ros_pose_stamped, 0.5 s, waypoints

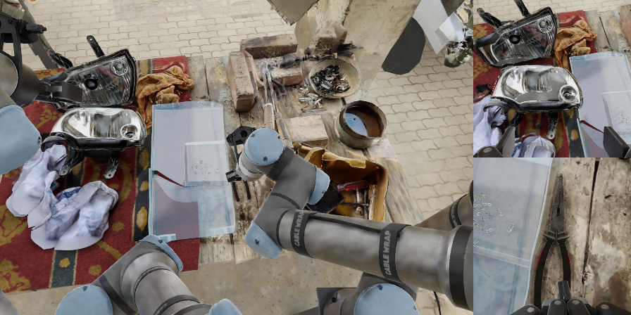R 380 -30 83, 25 8 -97, 31 -95 0, 0. L 377 363 429, 49 0 -87, -2 -100 -1, 88. Camera -38 17 923, 50 -2 -87, -1 -100 2
right_pose: {position: {x: 0.3797, y: -0.0299, z: 0.0831}, orientation: {x: -0.979, y: -0.157, z: -0.131, w: 0.019}}
right_gripper: {position: 0.0000}
left_pose: {position: {x: 0.3775, y: 0.3629, z: 0.4294}, orientation: {x: -0.967, y: 0.011, z: -0.254, w: 0.005}}
left_gripper: {position: 0.0876}

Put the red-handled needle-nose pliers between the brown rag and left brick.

right_pose: {position: {x: 0.3812, y: -0.0365, z: 0.0179}, orientation: {x: -0.975, y: -0.179, z: -0.130, w: 0.023}}
right_gripper: {position: 0.0234}
